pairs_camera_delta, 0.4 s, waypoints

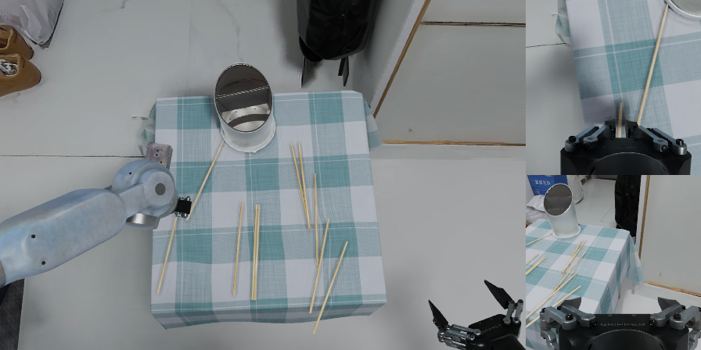R 331 198 947, -27 -51 81, 94 -30 12, 103. L -181 76 1162, 3 19 98, 99 14 -5, 14. Camera 1129, 0 -35 -94

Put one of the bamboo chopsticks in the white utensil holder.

L: position x=-2 y=+0 z=+7 rotation rx=+0.2 ry=-0.3 rz=+0.0 grip=-1
